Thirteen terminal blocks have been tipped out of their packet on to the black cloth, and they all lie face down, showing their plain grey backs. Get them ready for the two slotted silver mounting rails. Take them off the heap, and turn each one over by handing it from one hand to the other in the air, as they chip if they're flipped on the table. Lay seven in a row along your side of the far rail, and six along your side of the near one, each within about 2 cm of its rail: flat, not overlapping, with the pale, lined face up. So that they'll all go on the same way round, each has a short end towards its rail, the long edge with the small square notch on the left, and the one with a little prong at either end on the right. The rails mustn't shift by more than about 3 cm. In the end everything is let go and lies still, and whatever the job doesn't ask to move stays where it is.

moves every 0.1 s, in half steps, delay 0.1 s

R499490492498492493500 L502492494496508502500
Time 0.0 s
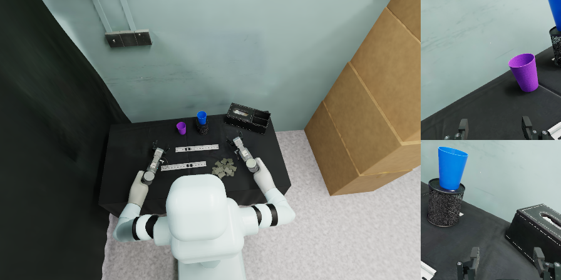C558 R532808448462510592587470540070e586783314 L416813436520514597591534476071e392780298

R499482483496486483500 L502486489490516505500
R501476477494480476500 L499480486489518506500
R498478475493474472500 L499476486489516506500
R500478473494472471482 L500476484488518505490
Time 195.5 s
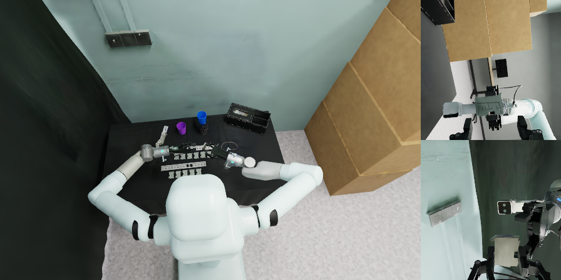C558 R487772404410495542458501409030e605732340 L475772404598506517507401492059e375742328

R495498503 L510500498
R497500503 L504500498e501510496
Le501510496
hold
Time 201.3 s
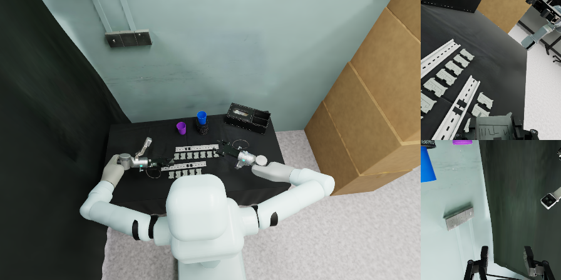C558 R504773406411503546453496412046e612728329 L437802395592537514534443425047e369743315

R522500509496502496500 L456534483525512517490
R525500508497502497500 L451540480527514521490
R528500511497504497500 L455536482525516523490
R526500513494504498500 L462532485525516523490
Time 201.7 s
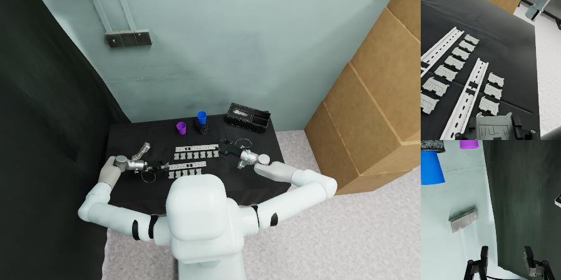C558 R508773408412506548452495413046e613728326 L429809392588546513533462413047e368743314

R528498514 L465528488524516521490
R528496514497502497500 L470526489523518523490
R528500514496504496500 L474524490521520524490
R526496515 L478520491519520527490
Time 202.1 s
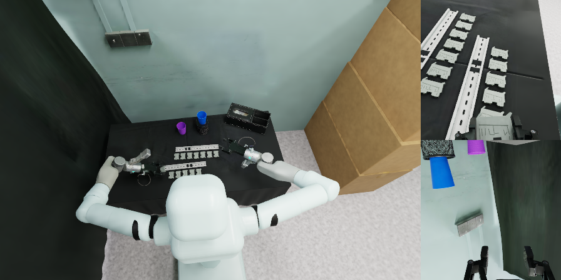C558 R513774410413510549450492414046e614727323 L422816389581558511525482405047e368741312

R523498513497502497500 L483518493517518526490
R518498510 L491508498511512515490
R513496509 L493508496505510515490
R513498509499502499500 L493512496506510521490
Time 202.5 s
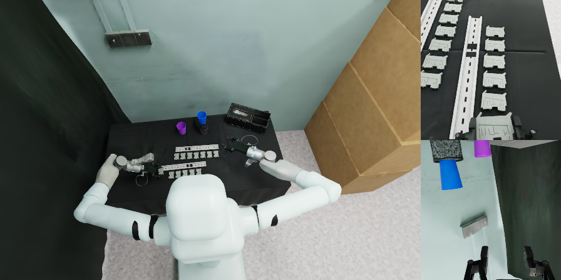C558 R517773412414512550449492414046e615727322 L418819388572569508517495402047e367739312

R516500509 L494510498506510521490
R510498506 L497504497504506511490
R510498506499502499500 L499504499501504511490
R510498506497502497500 L496512499498504517490e499484510
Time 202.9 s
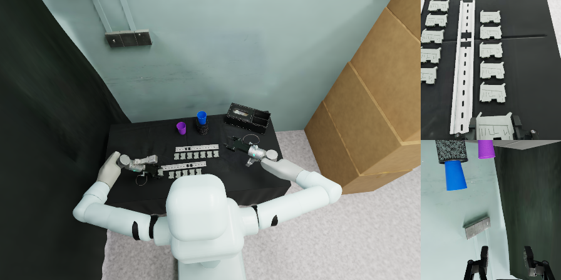C558 R519774413415513551448491415046e615726321 L417822388564577507512499401047e367738312

R512496505 L500510500500504516490e501486511
R507496504 L501502501501504508490
R504498504
hold
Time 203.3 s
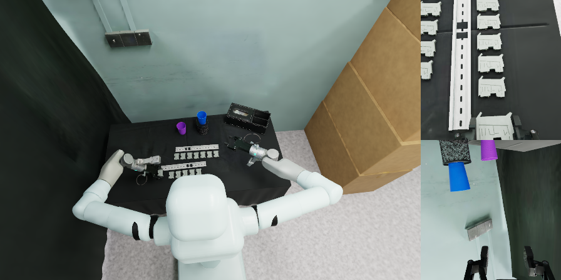C558 R521773414415515551447491415046e616726320 L417823388557582505510499400047e367736314

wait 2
L508512499
L517524502
L521538500
L520544499
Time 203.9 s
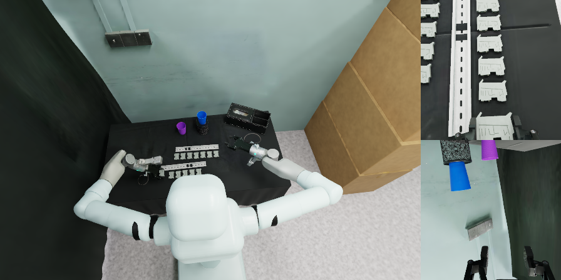C558 R521773414415515551447491416046e616726320 L419826388557582505509500400047e367737315

L513538498
L504528498
L499520499
L499518499
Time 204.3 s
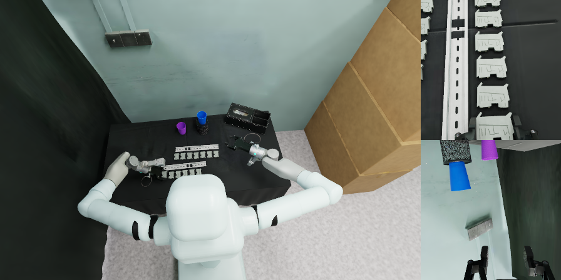C558 R521773414415515551447491415046e616726320 L421832388557582505509500400047e369740317

L499512499
L499508499
L499504499501500499514
L499502499501500499507
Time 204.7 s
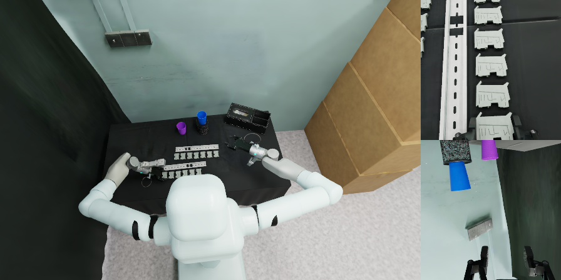C558 R521773414415515551447491415046e616726320 L422834388558582505509500400048e369741317

L497502500500500500505
hold
hold
hold
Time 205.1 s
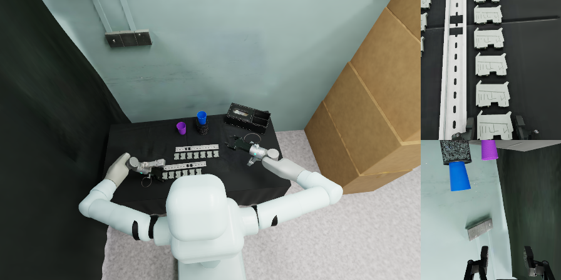C558 R521773414415515551447491415046e616726320 L421834388558582505509500400054e369740317

L500484500
L499468501
L495442509503500497500
L491428513502500494500
L486418519502498491506
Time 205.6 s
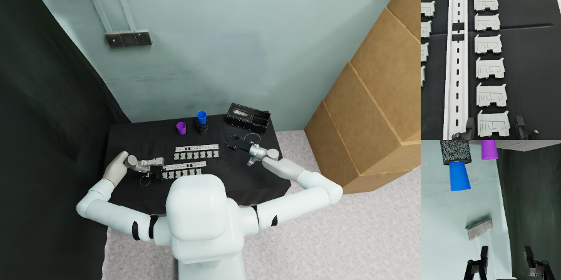C558 R521773414415515551447491415046e616726320 L421827388559581504509499400054e368738316

L482416524502498491506
L476416527504500493505
L474418530504500493500
L471418533504498493500
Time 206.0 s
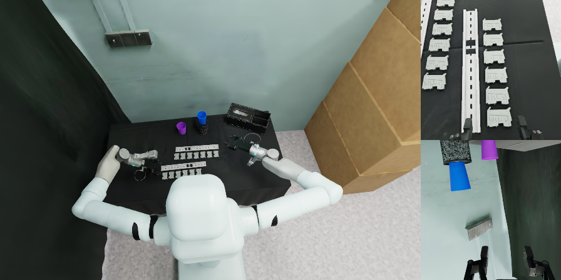C558 R521773414415515551447491415046e616726320 L417811391564577505509499400060e367734314

L470418534502498494500
L471424533502500494500
L475430534504500493500
L482448527502498491500
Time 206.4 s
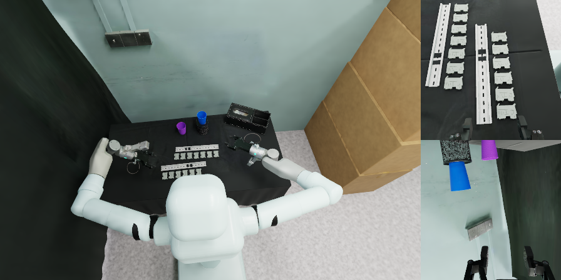C558 R521773414415515551447491415046e616726320 L412796397567574505509499400060e367731316

L484460521502498491500
L489482509
L492492506
hold
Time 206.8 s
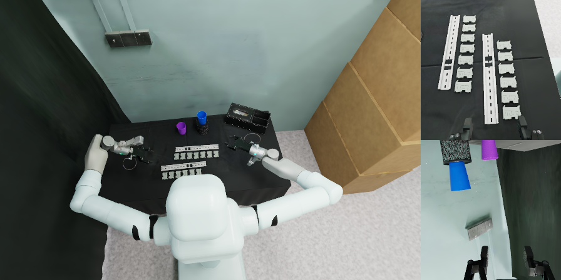C558 R521773414415515551447491415046e616726320 L409790400570571506510499400060e367727319

hold
hold
hold
hold
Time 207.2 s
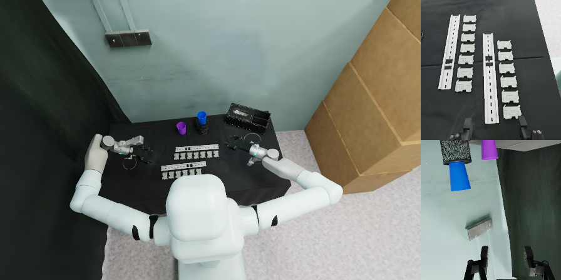C558 R521773414415515551447491415046e616726320 L409790400570571506510500400060e367726319

hold
hold
hold
hold
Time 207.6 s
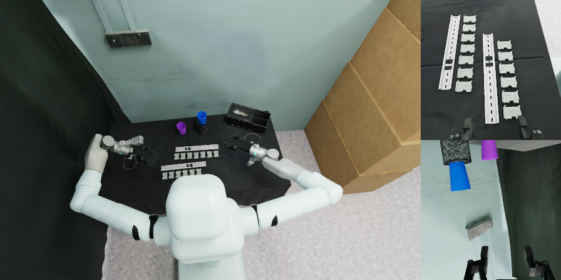C558 R521773414415515551447491415046e616726320 L409790400570571506509500400060e367726319

hold
hold
hold
hold
